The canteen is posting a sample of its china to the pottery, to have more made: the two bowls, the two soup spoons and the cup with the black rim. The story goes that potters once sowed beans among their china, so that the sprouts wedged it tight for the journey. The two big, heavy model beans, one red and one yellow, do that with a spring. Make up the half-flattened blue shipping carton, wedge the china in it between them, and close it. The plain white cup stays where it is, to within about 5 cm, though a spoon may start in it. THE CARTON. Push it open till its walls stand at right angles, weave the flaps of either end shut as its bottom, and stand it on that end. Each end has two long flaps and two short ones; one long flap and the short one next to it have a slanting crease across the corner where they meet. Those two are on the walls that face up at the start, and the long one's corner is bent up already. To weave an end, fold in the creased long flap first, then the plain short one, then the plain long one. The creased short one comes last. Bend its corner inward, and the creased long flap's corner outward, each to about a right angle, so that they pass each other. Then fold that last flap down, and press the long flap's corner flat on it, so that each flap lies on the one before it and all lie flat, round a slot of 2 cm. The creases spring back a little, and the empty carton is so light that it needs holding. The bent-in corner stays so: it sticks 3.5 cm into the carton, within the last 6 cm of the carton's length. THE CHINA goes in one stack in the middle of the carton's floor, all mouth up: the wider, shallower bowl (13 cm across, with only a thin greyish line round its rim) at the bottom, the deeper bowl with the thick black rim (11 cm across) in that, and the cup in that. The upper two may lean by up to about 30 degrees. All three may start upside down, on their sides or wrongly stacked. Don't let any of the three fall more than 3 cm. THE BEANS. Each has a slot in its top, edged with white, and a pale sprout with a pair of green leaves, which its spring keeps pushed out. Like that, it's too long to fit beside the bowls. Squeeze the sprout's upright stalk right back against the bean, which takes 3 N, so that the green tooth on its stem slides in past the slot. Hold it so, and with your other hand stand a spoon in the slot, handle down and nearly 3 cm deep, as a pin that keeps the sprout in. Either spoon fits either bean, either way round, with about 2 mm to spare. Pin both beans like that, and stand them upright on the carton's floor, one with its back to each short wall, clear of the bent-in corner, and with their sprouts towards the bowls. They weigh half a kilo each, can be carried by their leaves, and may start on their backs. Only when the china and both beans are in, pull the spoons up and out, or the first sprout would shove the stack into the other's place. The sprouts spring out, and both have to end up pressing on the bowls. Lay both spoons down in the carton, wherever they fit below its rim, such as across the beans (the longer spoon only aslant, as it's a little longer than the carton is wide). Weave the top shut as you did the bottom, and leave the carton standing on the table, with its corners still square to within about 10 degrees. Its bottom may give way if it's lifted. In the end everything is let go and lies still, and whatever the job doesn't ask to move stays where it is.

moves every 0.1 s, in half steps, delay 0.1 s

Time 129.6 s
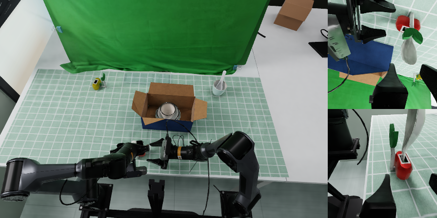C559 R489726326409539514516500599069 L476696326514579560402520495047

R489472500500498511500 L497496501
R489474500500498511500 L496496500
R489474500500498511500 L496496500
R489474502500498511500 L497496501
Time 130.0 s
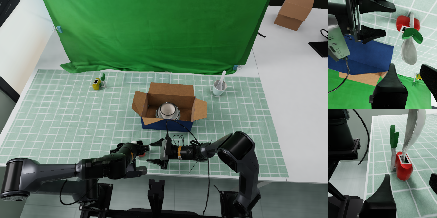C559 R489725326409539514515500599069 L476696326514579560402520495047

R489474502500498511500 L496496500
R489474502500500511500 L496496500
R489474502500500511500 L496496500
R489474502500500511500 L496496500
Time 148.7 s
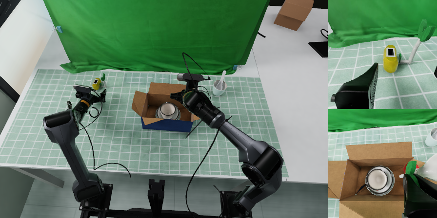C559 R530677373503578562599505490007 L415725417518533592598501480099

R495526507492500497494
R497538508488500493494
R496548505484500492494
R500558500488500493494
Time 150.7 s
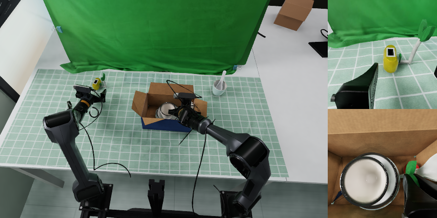C559 R530713375505581558599502490007 L415725417518533592598501480099

R507538492
R509534493
R508532490494502498494
R509534488492502497494
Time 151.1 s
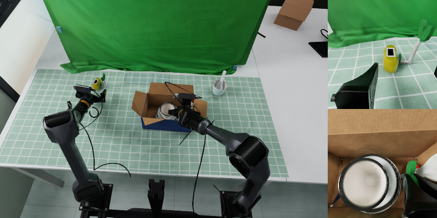C559 R530714375504580560599502490007 L415725417518533592598501480099

R509534488492502497494
R509534486491502497494
R509534486491504497494
R509534486491504497494
R509534486491504497494
R509532486491504497494
R509534486491504497494
R509534486491504497494
R509532486492504497494
R509532486492504497494
R509534486491504497514
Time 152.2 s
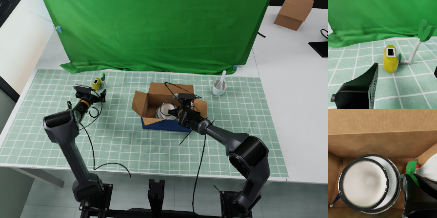C559 R530714375504580560599502490007 L415725417518533592598501480099

R509534486491502497500
R509534486491502497500
R513536483489504496491
R513536481489504496490
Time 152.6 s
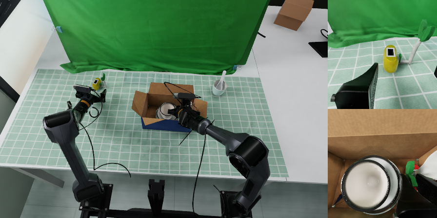C559 R529713376503579561600503491015 L415725417518533592598501480099

R515538482489504496495
R515538482489506496500
R515538482489506494500
R515538482489506494500
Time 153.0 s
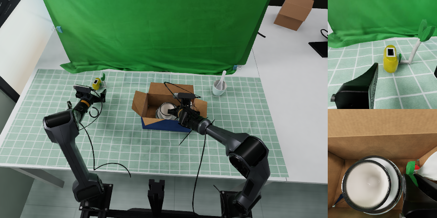C559 R529713376503579561600503492010 L415725417518533592598501480099

R516538480489506496509
R514538480487506495509
R514540480487506495505
R514540480487506495500
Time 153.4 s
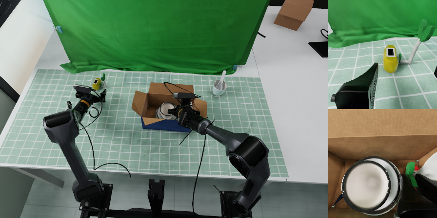C559 R529713377503579562600503492018 L415725417518533592598501480099

R515540478487506495500
R517540478487506495500
R515522476487506495500
R515504471487506495500
R514488467487508495500
R515482465487508495500
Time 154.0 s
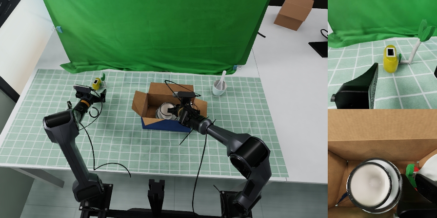C559 R529708377502578563600504492018 L415725417518533592598501480099

R516472463485508494500
R515462461485506494500
R513454460483506494500
R511452459483504494500
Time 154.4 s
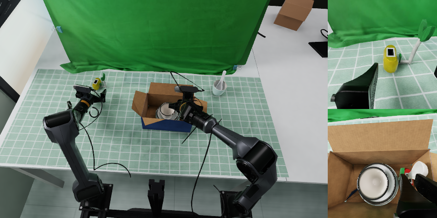C559 R529695375502577563599504491018 L415725417518533592598501480099

R509454459481504493500
R506456460481504493500
R541486494493492508506
R576516526504480523506
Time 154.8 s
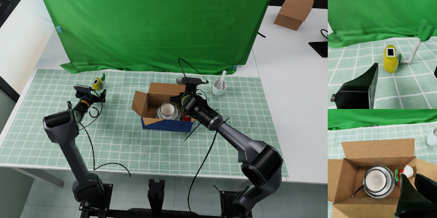C559 R531680373501577564600505492021 L415725417518533592598501480099

R606550560518482526507
R612568578527486525505
R611578581532496518506
R612578584534502512500
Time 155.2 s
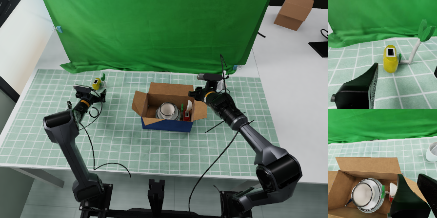C559 R550683386485563576598519503029 L415725417518533592598501480099

R611578586537510505505
R614588589537516497500
R615592592538522489500
R619592593539528480500
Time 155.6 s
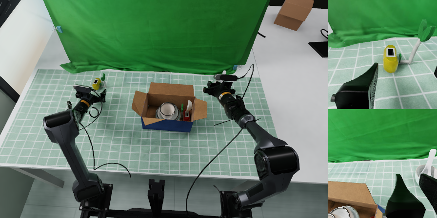C559 R568689403489539591599517505034 L415725417518533592598501480099

R618588597542534473500
R612582601544538467500
R578562567527530478500
R546548526510520491500
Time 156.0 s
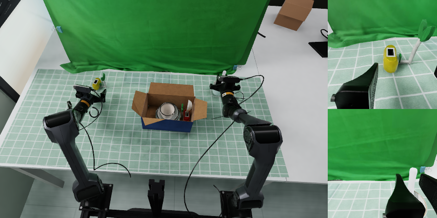C559 R584697420508512599600500492034 L415725417518533592598501480099

R523542500496510500500
R515542493492508504500
R514548492490506505500
R514550492488506504500
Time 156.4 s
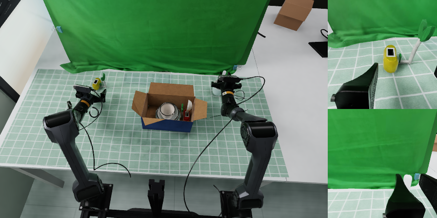C559 R585696421510508599600498491034 L415725417518533592598501480099

R514552492487506506500
R514552492487506506500
R514552492487506506500
R514552492487506506500
R514552492487506506500
R512548492488506504500
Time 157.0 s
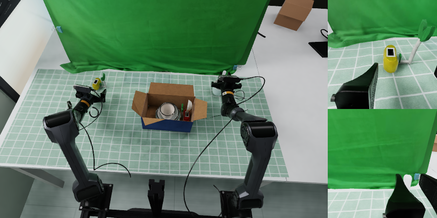C559 R585697421510509599600498490034 L415725417518533592598501480099

R510540491490504503500
R505526493493502502500
R501518496
R500514496
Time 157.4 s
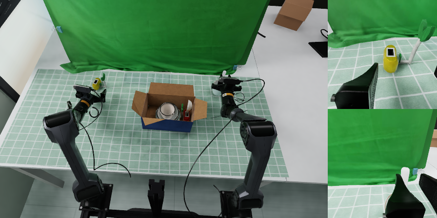C559 R587700420512512599599500488034 L415725417518533592598501480099

R500514496
R500514496
R501514496
R501514496
R499512497
R499512497
R501512498
R499512497
R499512497
R501512498
R501512498
R499512497
R501510498
R501510498
R502512511
R505514525
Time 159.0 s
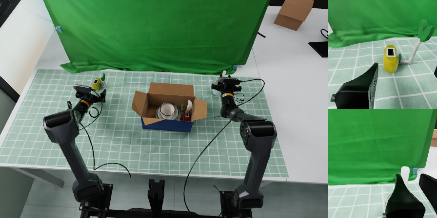C559 R587701421512513598599500488034 L415725417518533592598501480099

R508514537
R508510541
R507508543
R506508543
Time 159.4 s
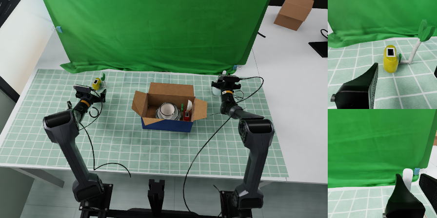C559 R588703427512513598599500488034 L415725417518533592598501480099

R503508527
R501506513
R500504504
hold
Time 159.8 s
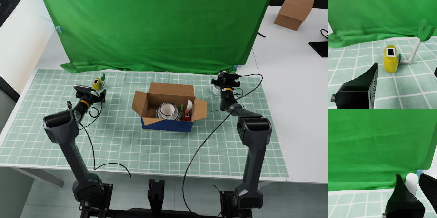C559 R588704430512514598599501488034 L415725417518533592598501480099

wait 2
R499500502501500498494
R499500502500500500494
R499500502500500500488
R499498502500500500488
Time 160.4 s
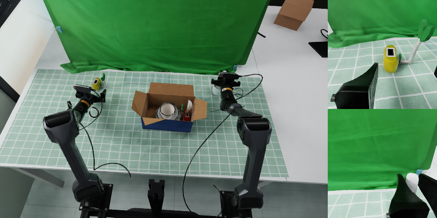C559 R588704430512514598599500488024 L415725417518533592598501480099

R499500502500500500488
R498500499500500500489
R498500499500500500490
R500502500500500500494
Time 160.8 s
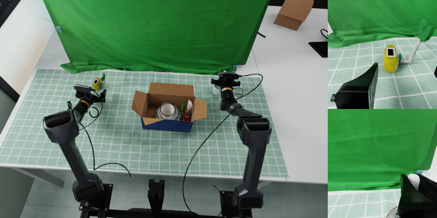C559 R588704430512514598599500488017 L415725417518533592598501480099

R500500500500500500494
R498500499500500500494
R498500499500500500504
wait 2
R498472499
R498444499
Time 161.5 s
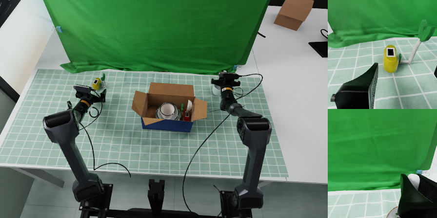C559 R588704430512514598599500488017 L415725417518533592598501480099

R498420499
R500400500
R499394497
R499396497
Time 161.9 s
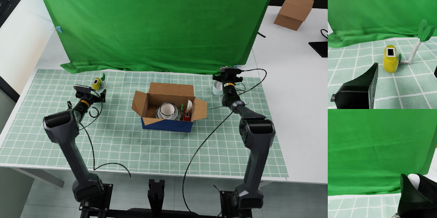C559 R588692431512515598599499488017 L415725417518533592598501480099

R507426469481494506500
R513452441457488512500
R520512416435488514500
R523566404420490515500
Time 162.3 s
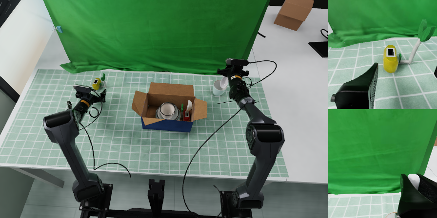C559 R590683424507533594600502492017 L415725417518533592598501480099

R521610403412494512500
R519632403409498511500
R519632407412502508500
R522634412412506506500
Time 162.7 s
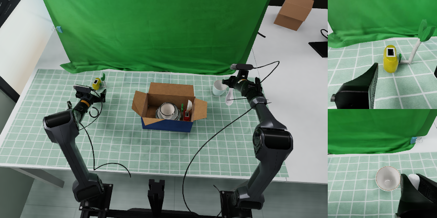C559 R594702408501575567600505493017 L415725417518533592598501480099

R522642418411508503500
R520648422410510501500
R515614448440508501500
R509578469468506499500
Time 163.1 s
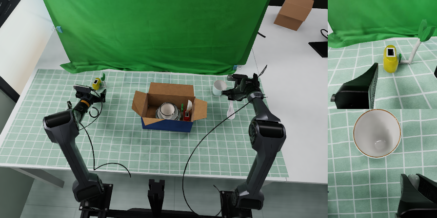C559 R597726396501597525599502488017 L415725417518533592598501480099

R503548491490504498500
R504538500
R502530501
R502522501
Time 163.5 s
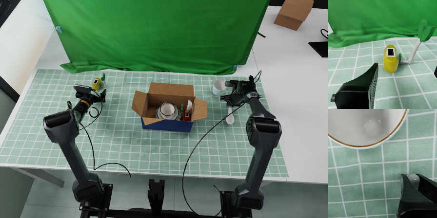C559 R597733395502598520599501488017 L415725417518533592598501480099

R500512500
R500504500
hold
hold
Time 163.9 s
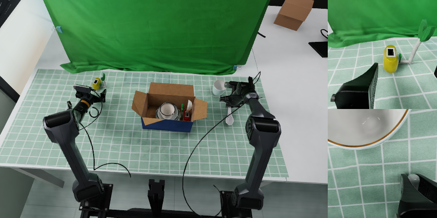C559 R597734395502598521599501487017 L415725417518533592598501480099

hold
R501504498
hold
hold
hold
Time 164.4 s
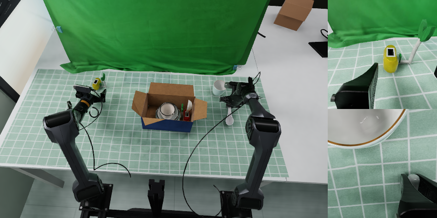C559 R597734395502598520599501487017 L415725417518533592598501480099

hold
R499500502502500501514
hold
R499498502500498500495
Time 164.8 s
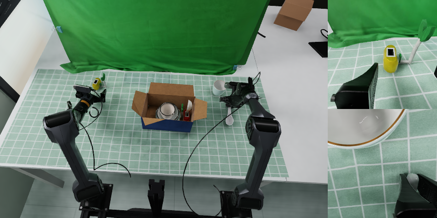C559 R597735395502598521599500487029 L415725417518533592598501480099

R498498499500498500488
R498498499500500500494
hold
hold
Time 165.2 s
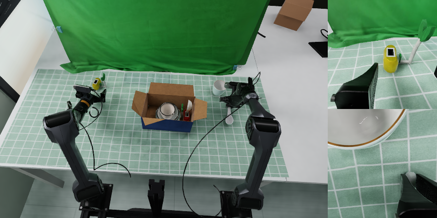C559 R597735395502598521599500487018 L415725417518533592598501480099

hold
R500498500500500500516
R500498500500500500516
R500498500500500500509
hold
